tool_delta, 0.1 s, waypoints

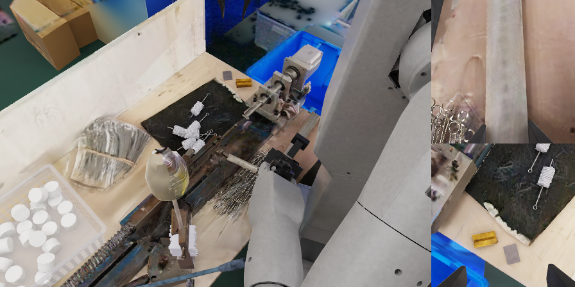R 51 639 895, -6 91 -42, -99 0 15, 55. L 202 909 556, 25 74 63, 80 20 -56, 28. Camera 893, 0 82 57, 100 0 0

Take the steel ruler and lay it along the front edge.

R499500500501499499501 L500503500498501499472
